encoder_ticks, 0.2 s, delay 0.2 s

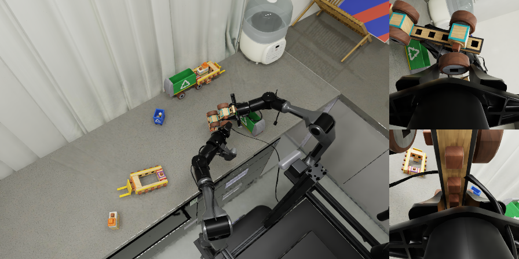R joints 10 94 -71 83 52 57, 385 -50 232, 47 84 -28, 85 -34 39, 31. L joints -24 80 -60 84 -45 32, 298 8 292, 36 -92 -17, -21 -25 94, 51. Camera -135 486 1302, 43 -30 -85, -58 -81 0
2166,3117,1246,2995,2636,2692,31,1777,2956,1371,2999,1542,2414,51

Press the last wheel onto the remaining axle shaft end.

2166,3117,1246,2995,2636,2692,0,1773,2973,1338,3021,1550,2389,10
